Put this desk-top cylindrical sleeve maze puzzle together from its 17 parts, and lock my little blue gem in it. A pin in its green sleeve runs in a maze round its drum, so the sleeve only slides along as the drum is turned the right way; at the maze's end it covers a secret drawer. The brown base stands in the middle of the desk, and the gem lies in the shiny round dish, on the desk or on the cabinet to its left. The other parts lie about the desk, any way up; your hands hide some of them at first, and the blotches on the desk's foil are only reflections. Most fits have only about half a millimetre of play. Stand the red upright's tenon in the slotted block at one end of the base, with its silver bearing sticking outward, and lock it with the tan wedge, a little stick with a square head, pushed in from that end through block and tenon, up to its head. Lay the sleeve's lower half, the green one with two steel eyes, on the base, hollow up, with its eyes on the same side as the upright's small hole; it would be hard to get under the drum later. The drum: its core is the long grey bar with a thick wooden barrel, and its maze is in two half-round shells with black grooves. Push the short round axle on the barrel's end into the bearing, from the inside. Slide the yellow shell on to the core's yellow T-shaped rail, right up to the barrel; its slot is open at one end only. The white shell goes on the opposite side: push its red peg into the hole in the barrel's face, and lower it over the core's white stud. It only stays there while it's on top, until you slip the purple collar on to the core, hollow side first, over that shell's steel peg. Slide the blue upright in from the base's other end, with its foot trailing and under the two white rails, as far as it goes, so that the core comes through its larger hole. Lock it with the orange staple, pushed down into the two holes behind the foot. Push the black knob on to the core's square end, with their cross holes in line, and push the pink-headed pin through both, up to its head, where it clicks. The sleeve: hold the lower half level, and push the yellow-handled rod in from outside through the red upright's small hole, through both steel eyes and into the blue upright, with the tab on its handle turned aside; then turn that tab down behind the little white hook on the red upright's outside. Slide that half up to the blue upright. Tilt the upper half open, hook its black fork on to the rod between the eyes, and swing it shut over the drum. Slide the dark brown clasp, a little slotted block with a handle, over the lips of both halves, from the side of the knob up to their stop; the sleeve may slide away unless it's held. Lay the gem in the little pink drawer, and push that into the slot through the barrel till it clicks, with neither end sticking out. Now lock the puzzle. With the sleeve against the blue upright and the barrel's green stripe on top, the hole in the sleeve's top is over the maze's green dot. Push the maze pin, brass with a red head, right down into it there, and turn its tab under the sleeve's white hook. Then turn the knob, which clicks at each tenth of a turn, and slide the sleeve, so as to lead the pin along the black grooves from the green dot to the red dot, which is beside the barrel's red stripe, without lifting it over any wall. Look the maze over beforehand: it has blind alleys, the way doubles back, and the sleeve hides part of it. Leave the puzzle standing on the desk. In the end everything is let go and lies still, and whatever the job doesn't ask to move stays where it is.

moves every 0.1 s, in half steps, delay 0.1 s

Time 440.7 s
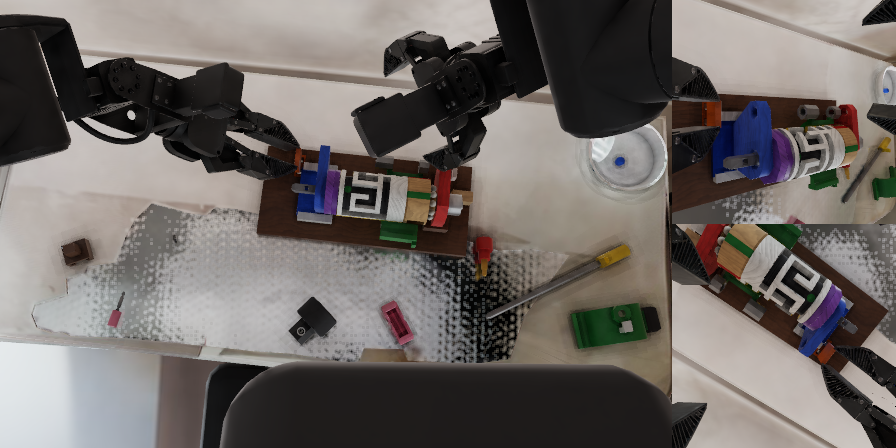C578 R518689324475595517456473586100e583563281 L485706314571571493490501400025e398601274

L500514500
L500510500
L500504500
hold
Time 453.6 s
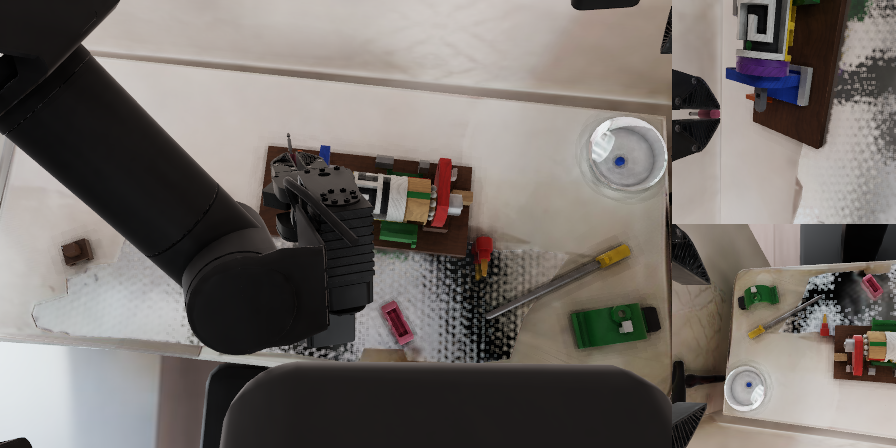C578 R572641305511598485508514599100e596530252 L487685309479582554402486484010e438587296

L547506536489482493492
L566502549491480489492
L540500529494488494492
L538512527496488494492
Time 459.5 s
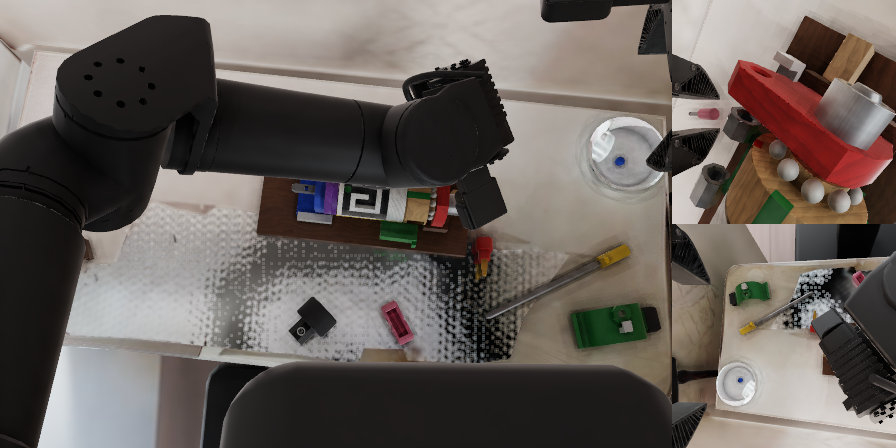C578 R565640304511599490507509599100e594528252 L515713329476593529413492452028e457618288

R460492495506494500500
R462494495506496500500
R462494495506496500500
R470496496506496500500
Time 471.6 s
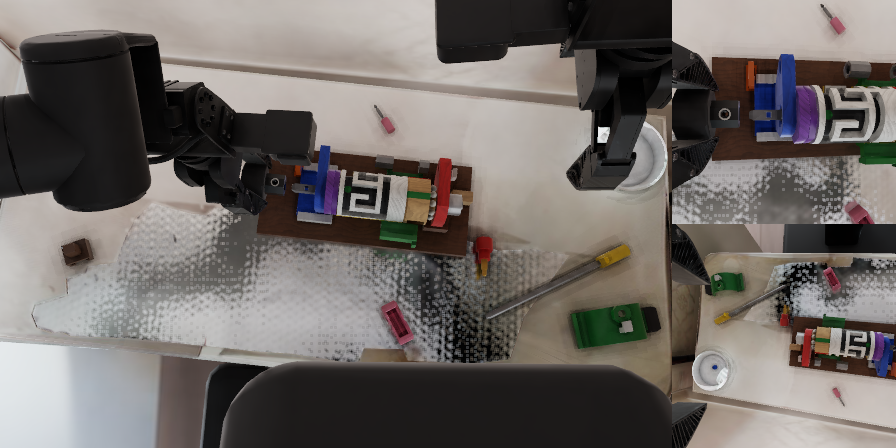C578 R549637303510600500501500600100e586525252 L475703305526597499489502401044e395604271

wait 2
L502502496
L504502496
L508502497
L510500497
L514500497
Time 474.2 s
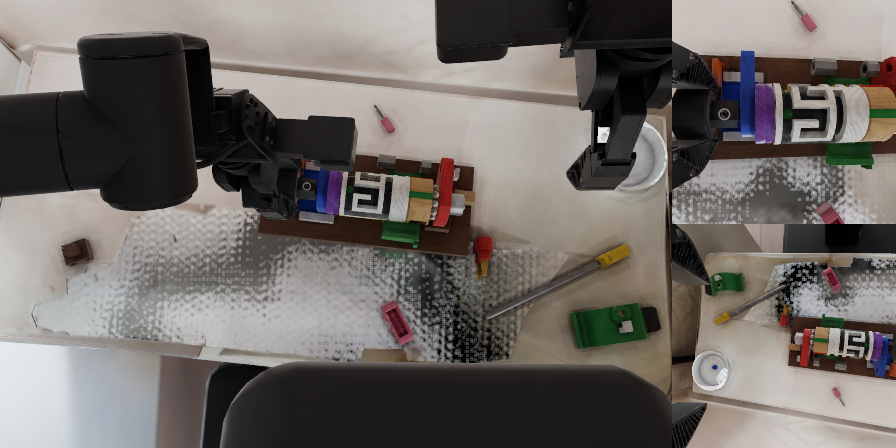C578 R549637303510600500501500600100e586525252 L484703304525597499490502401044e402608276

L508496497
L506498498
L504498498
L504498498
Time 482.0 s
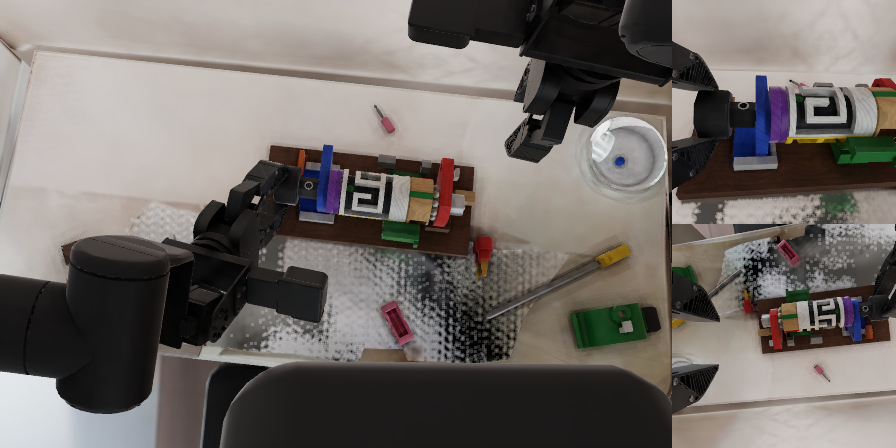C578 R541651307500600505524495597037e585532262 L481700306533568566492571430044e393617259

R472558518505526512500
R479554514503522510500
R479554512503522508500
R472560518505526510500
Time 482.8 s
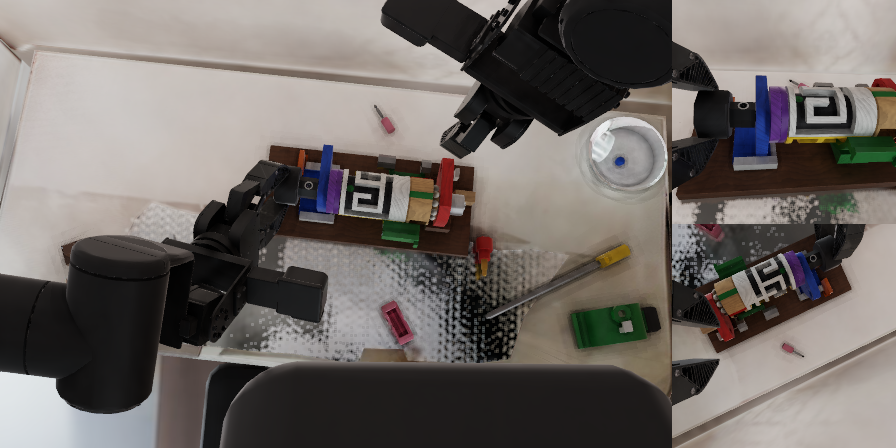C578 R530673315489598517559493581030e585550274 L481700306533568566492571430044e393617259

R479554510503522510500
R474560518507526513500
R481556511503522508500
R481556509501522508500
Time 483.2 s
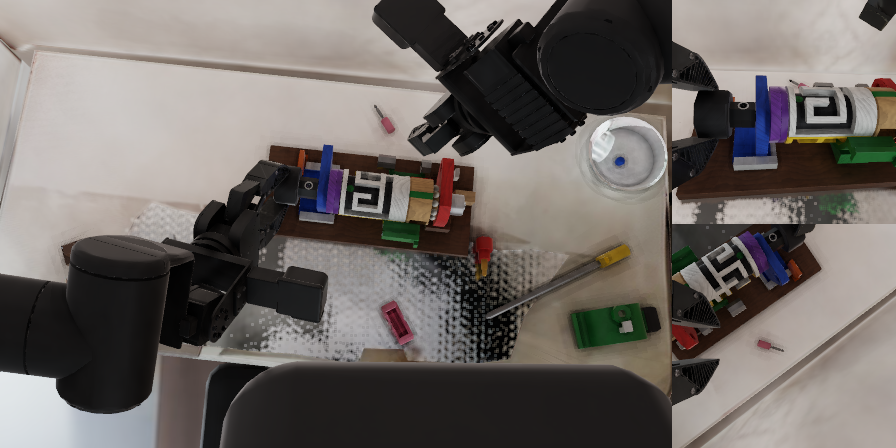C578 R526682318485596522570494571030e586559278 L481700306533568566492571430044e393617259

R477552516505524510500e507564515
R477552510503522510500e509566513
R486532503502514506500
R490524505502510504500
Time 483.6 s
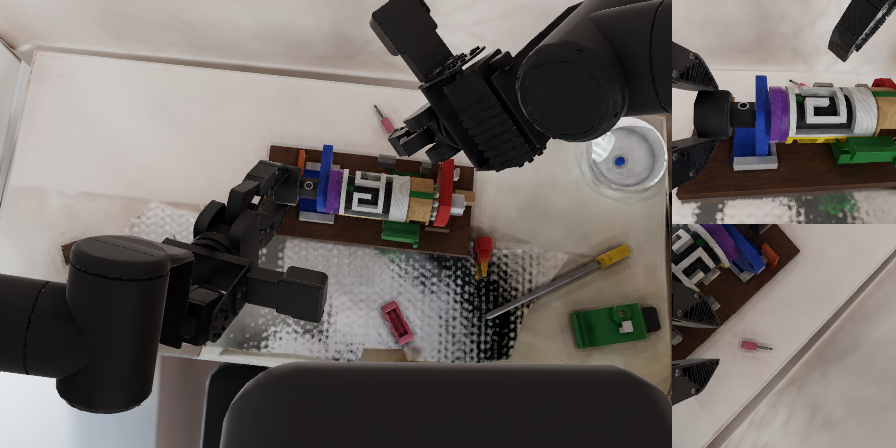C578 R522692321484595527580496560030e586569281 L481700306533568566492571430044e393617259

R487522509504512506500
R487526507502512506500
R490522503500510504500
R494516506502508502500
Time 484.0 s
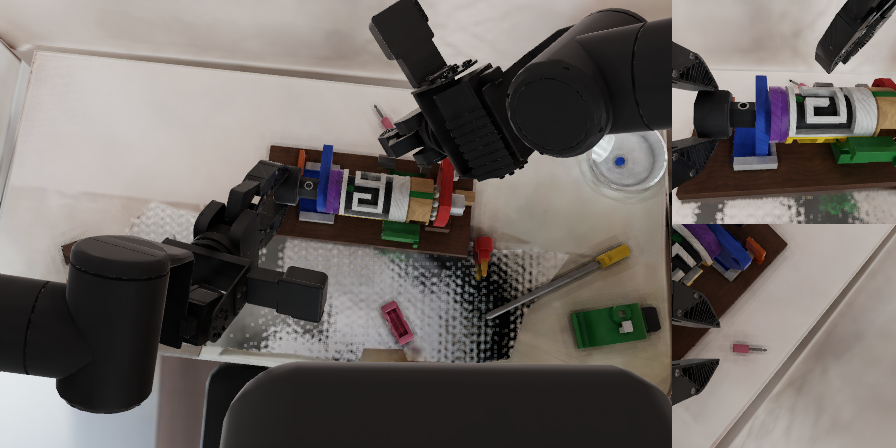C578 R520696322482594530584498554030e586575282 L481700306533568566492571430044e393617259

R494514506502506502500
R494514506502504502500
R494512506502506502500
R494512506502506502500e506524498
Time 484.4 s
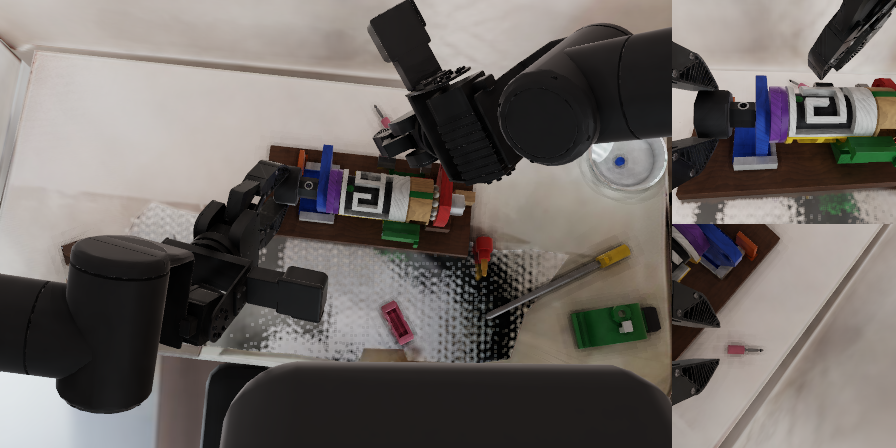C578 R518699323482593532587499550030e586578282 L481700306533568566492571430044e393617259

R494508504e508522499
R498504502
hold
R504500504
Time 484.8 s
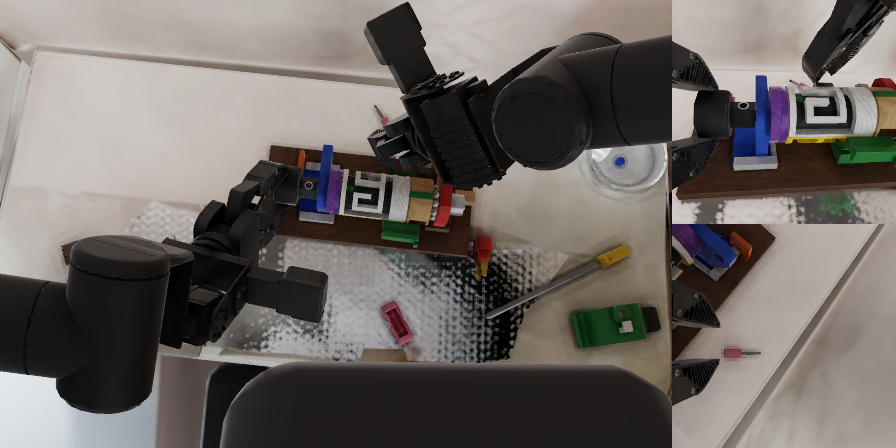C578 R517700323482593533587500549030e586581282 L481700306533568566492571430044e393617259

R504500504
hold
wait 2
R497520510
R497536516
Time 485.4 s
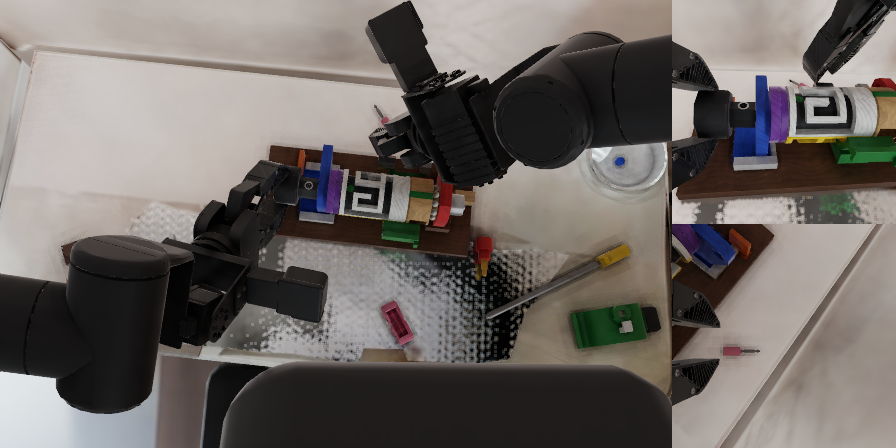C578 R518701324482593533587499549030e586582282 L481700306533568566492571430044e393617259

R495540514
R497526508
R497522508
R497522508e498526500
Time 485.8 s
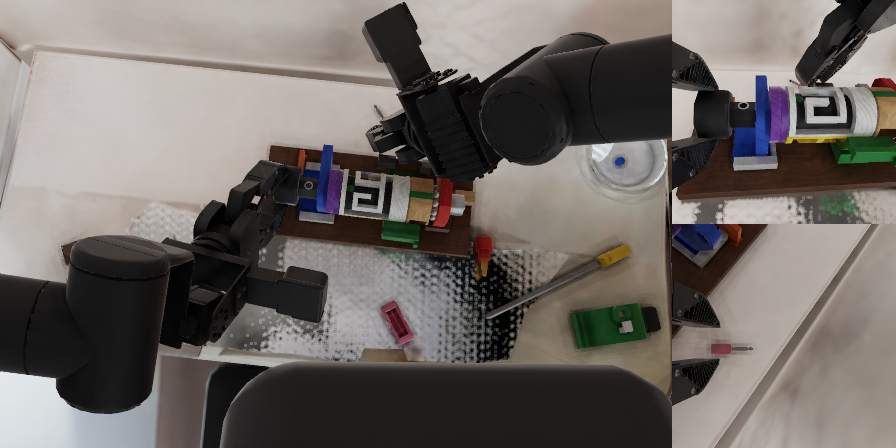C578 R517707327482593533587500549030e583586283 L481700306533568566492571430044e393617259

R498522504e500528498
R496512500
R498508502
R496510506
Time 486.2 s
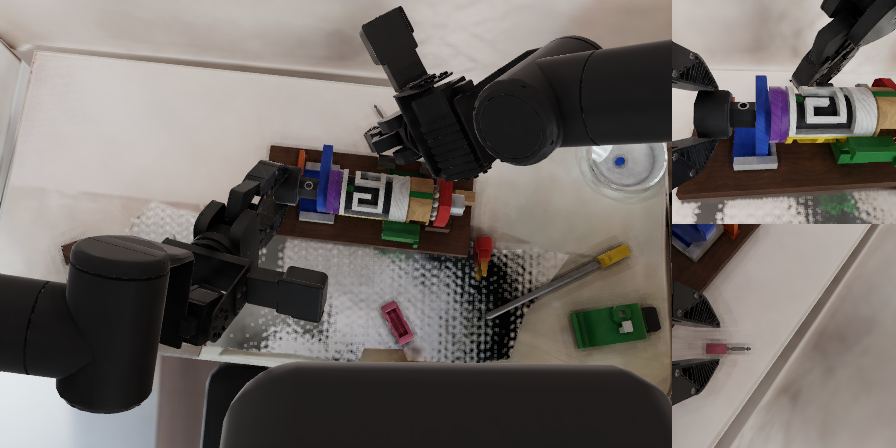C578 R517710328482593533587499549030e583590283 L481700306533568566492571430044e393617259

R494514504
R494514502
R496512502e502520496
R498508502e504516496
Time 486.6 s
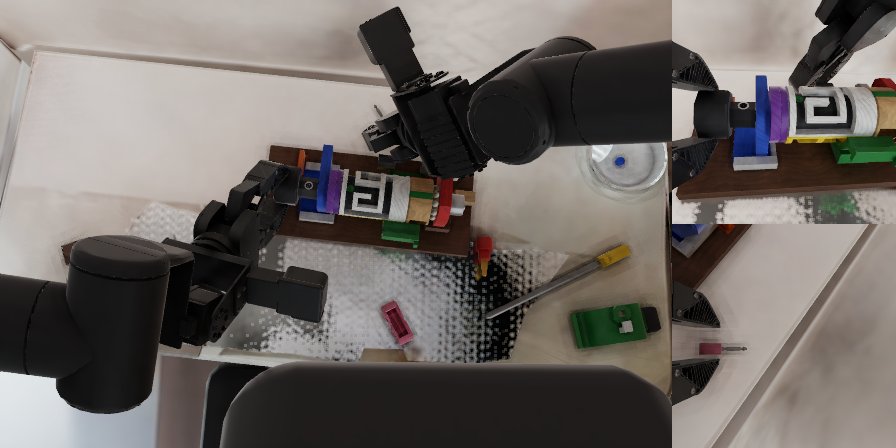C578 R516712329482593533587499549030e582592283 L481700306533568566492571430044e393617259

R498504500
R500500500500500502470
R500500500500500502470
R502500498500500500480
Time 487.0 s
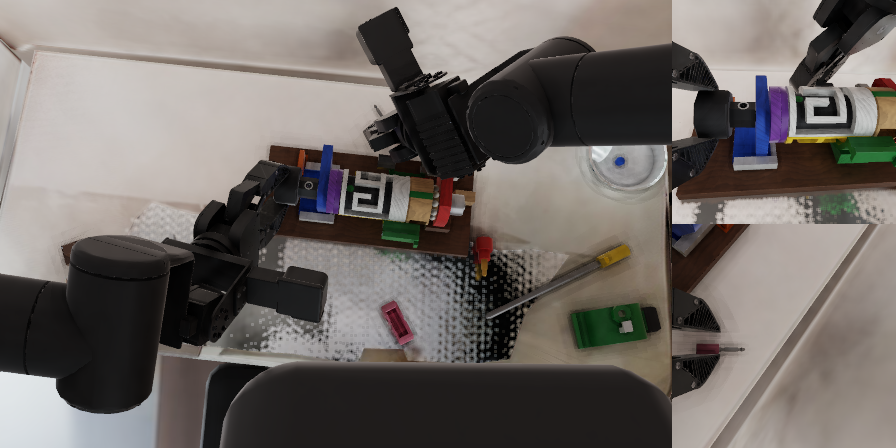C578 R516713329482593533587500549016e582593283 L481700306533568566492571430044e393617259

R498502496498500500492
R498502496498500500492
R500502498500500500492
hold
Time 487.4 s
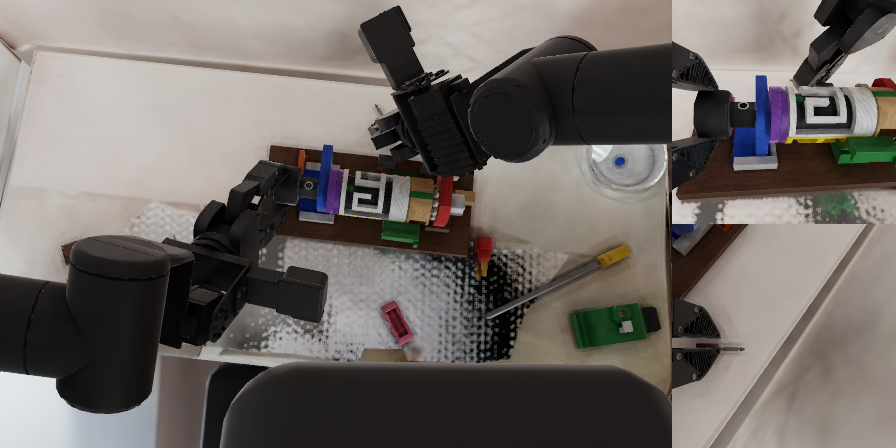C578 R516713329482593533588500548010e582593283 L481700306533568566492571430044e393617259

R498502496
R500502496
R500502496
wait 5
R502454494
R505406490
R496398504506484498491
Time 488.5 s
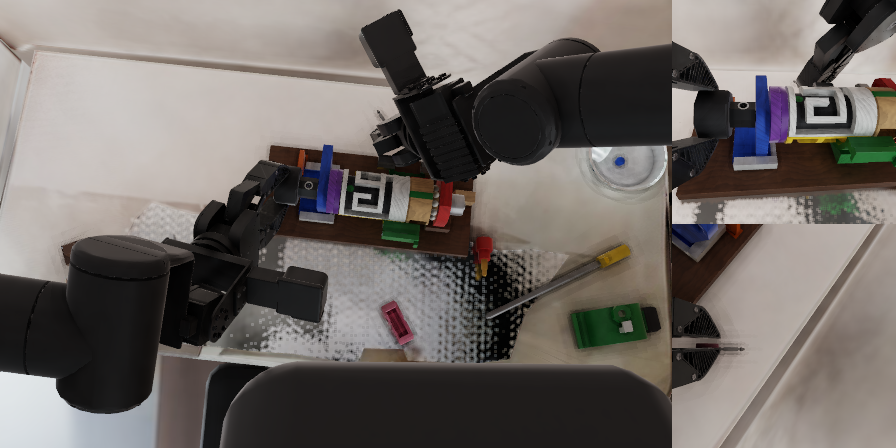C578 R517709326482593531587500549010e584590282 L481700306533568566492571430044e393617259

R490418505510468495491
R490448497511462493491
R492460499513462493491
R492468497511464493491
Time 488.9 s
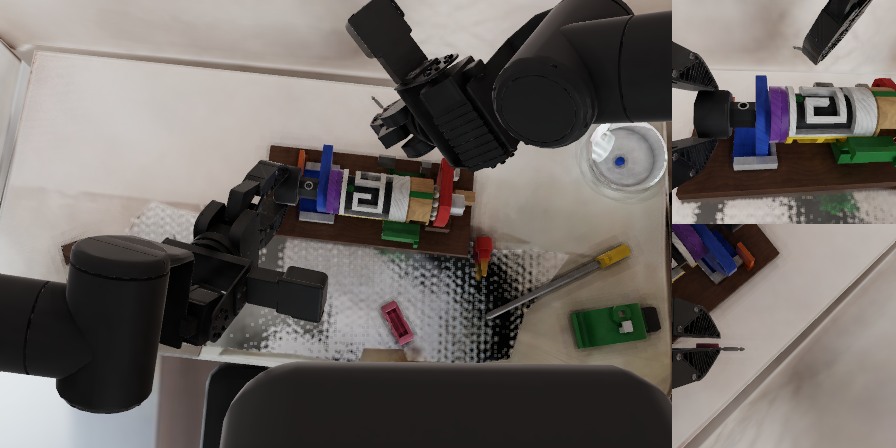C578 R515695326478592533575494566010e587579282 L481700306533568566492571430044e393617259

R490468495510464495491
R490468497511462493491
R492470495511462493491
R492474497511462493491e500474496
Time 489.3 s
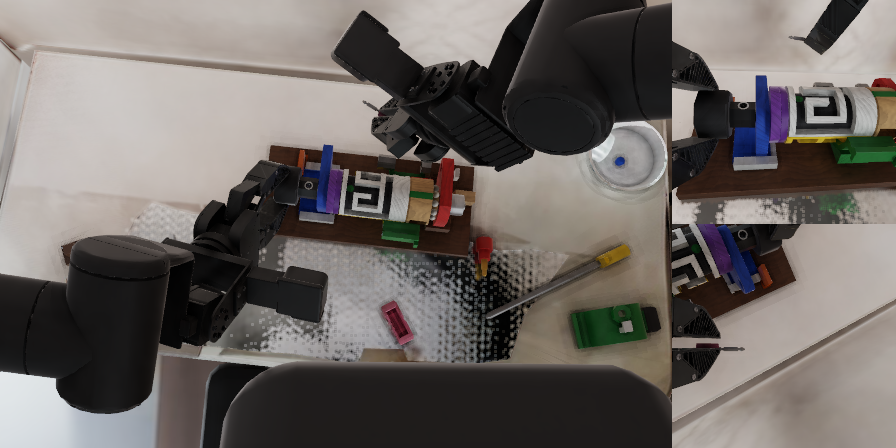C578 R513690324474591532554486583010e587572281 L481700306533568566492571430044e393617259

R492478495511464493491
R490482497511464493491
R490486495511462493491
R493492493511462493491
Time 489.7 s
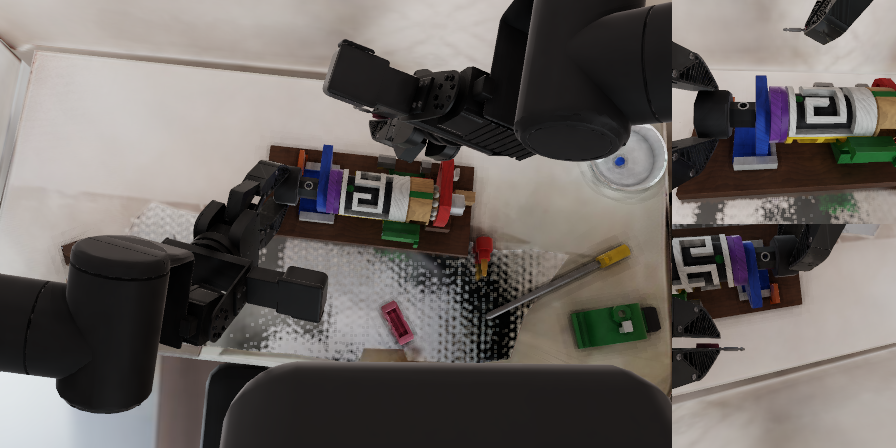C578 R511686322469590531528477593010e586568281 L481700306533568566492571430044e393617259

R491494493511464493491
R490494495511464493491
R488494495510462495491
R492496495511462493491e500492498
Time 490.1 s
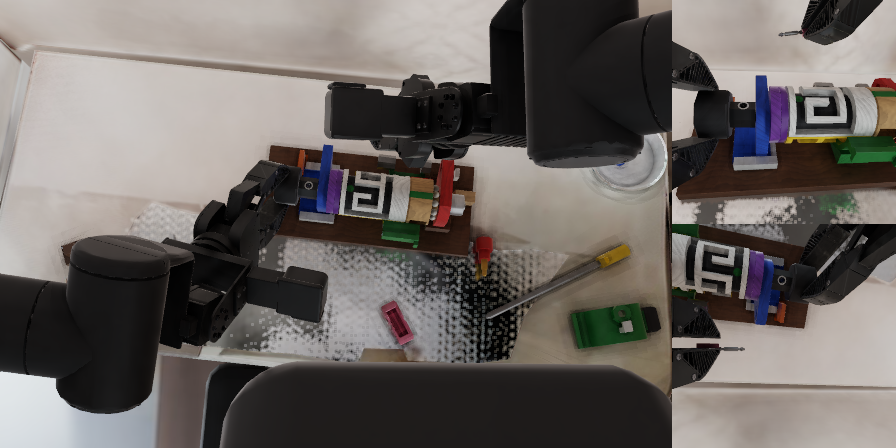C578 R510686320466589529501470595010e585565280 L481700306533568566492571430044e393617259

R493498493509464493491
R491496493508464495491
R492496495511464493491
R492496495511464493491
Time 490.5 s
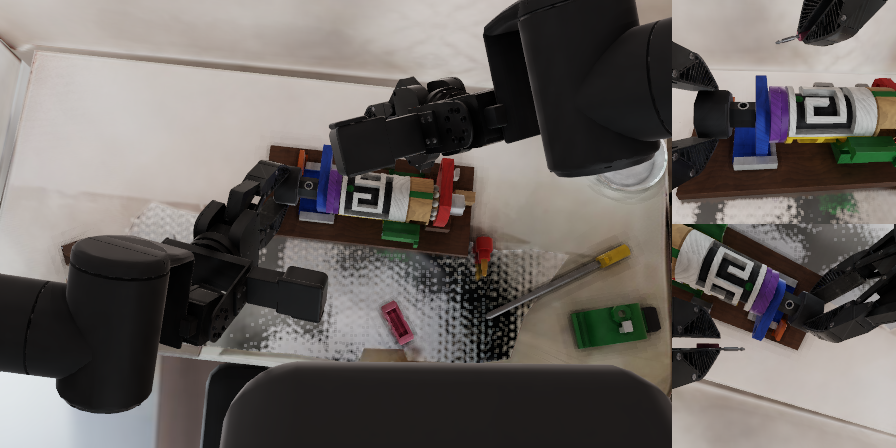C578 R508686318463589525474464590010e584563280 L481700306533568566492571430044e393617259

R491496493511462493491
R492498495511462493491e500498500
R492496499511464493491e502502500
R490496499510466495491
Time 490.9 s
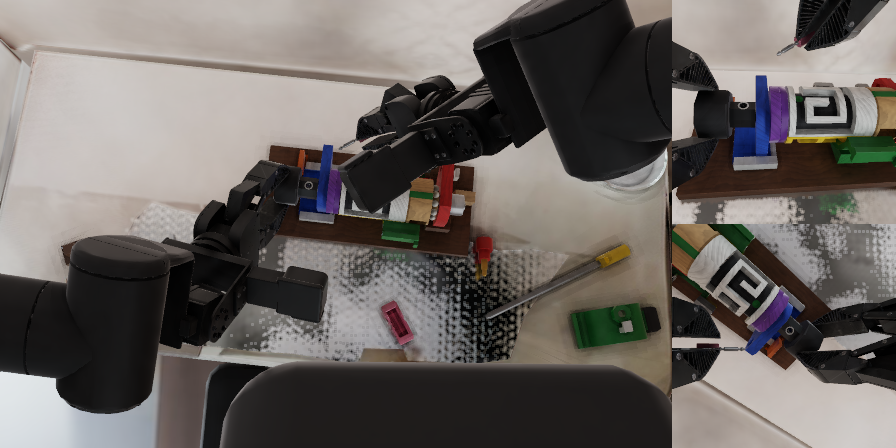C578 R507686316461590520448461576010e582561280 L481700306533568566492571430044e393617259

R490496497512464495491
R492496497514464495491
R492496499516466495491
R492496499520468498491e506502498
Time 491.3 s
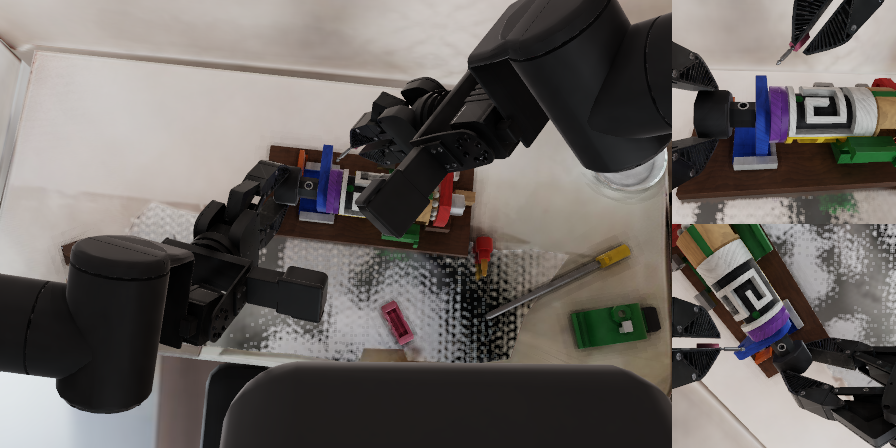C578 R505686314459590518429457556010e581561280 L481700306533568566492571430044e393617259

R490494499522468498491e512506499
R489496493522470502491
R487494493524470504491
R493498493526470502491
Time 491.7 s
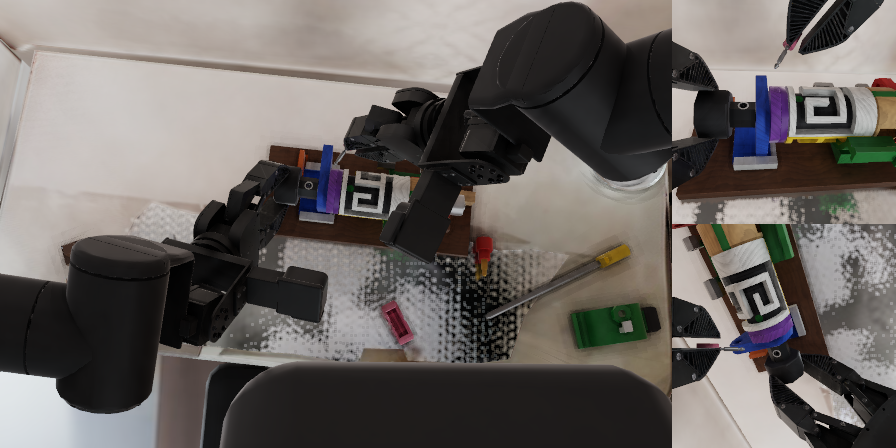C578 R503685313455586522419450530010e582561280 L481700306533568566492571430044e393617259

R492496495526470500491e506504498
R493496493524470500491e512508499
R491496493524472504491
R491496493526472504491
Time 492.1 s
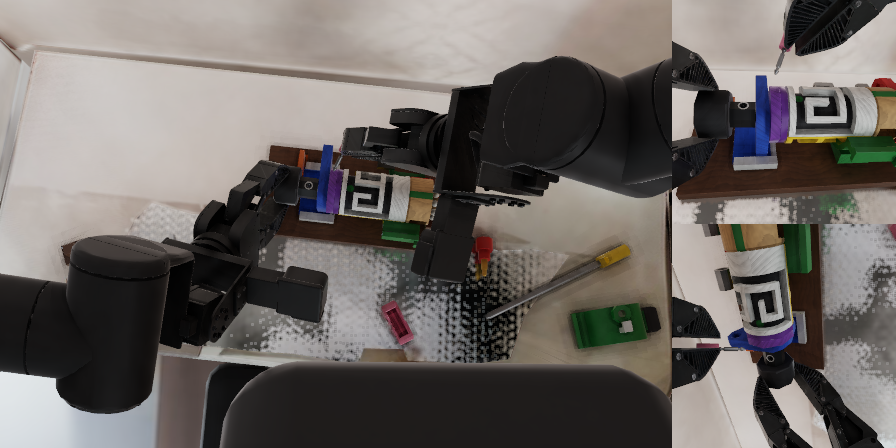C578 R501685312448581527416446502010e582561280 L481700306533568566492571430044e393617259

R493500489524472502491
R493498489524470502491e506512500
R493496493526470502491e512516501
R494498496524472502491
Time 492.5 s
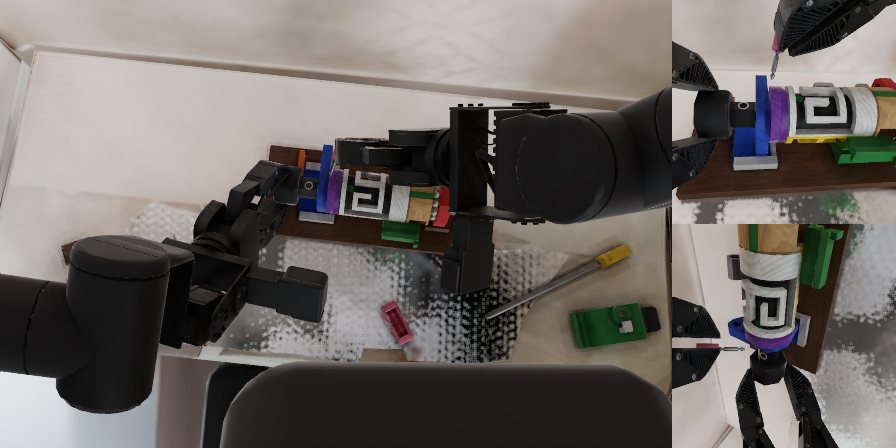C578 R499684310440574529420446473010e581562281 L481700306533568566492571430044e393617259

R491500493524472502491
R491498493526472502491e506518502
R493500493526470502491e516522501
R496498498524472502491
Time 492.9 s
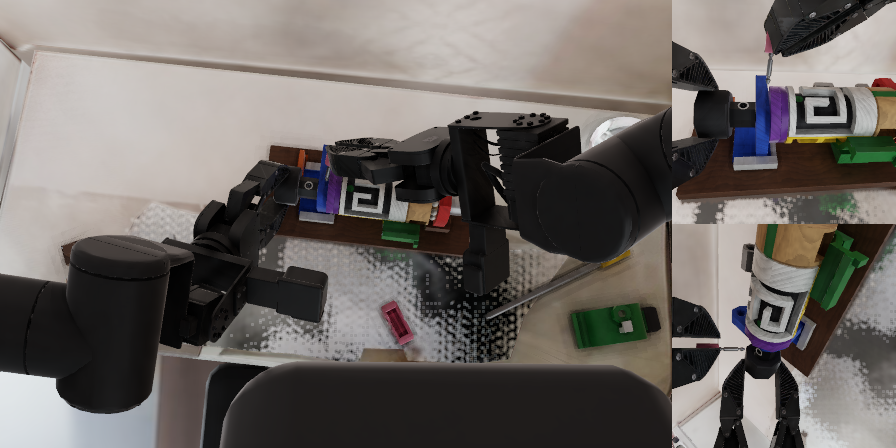C578 R497683308432568528430452447010e582565281 L481700306533568566492571430044e393617259

R494496500526474502491
R492496497526472502491e514520499
R492498495524470502491e524524498
R494494502526472504491
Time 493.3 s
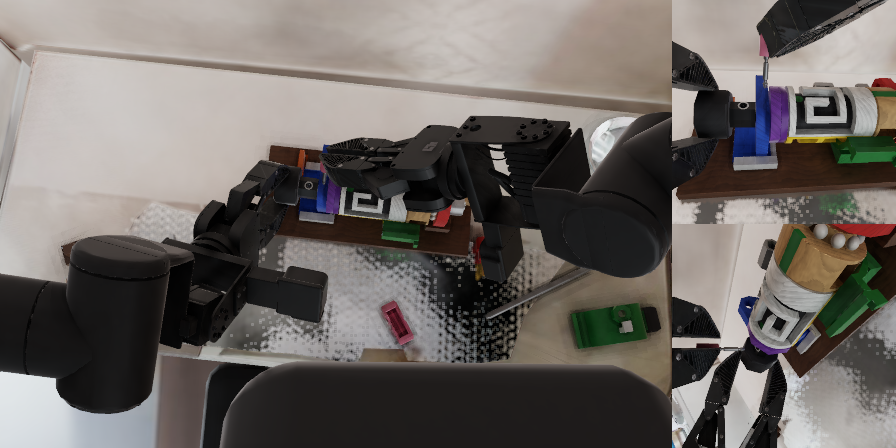C578 R496683306425562525445463426010e583568282 L481700306533568566492571430044e393617259

R490492499526472504491
R492496495526472502491
R490494497526472502491e520520496
R492494497526472502491e529522492
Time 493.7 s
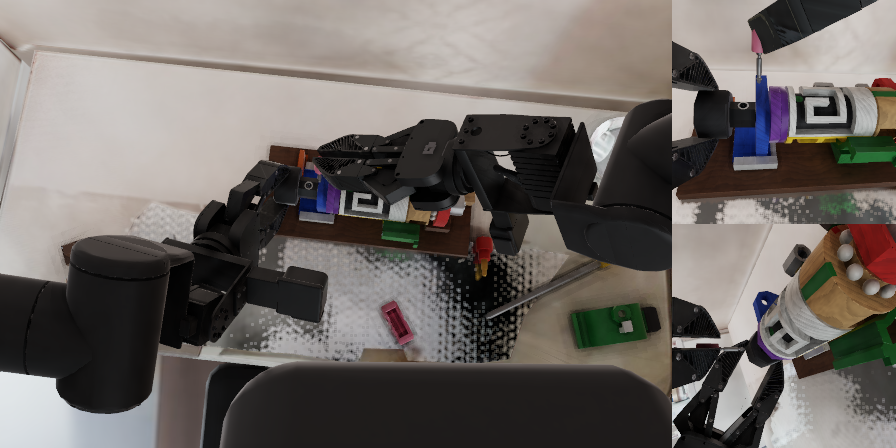C578 R494682304419556517466479408010e584572282 L481700306533568566492571430044e393617259

R492490505526474504491
R488494501526472502491
R488498497526470502491
R490510499516482501491e512528497
